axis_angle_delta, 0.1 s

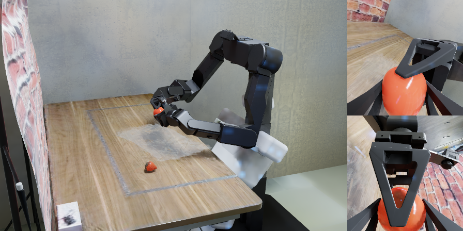R 443 -1 159, 31 94 -14, 42 0 91, 60. L 445 -2 155, 30 -94 -14, -85 -34 40, 56. Camera 984 1688 792, -32 -88 -34, -94 34 0

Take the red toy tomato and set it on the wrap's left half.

right position: 0.0 0.0 0.0; rotation: -0.79 0.29 -0.54 0.2; gripper: 8.4
left gripper: 1.5
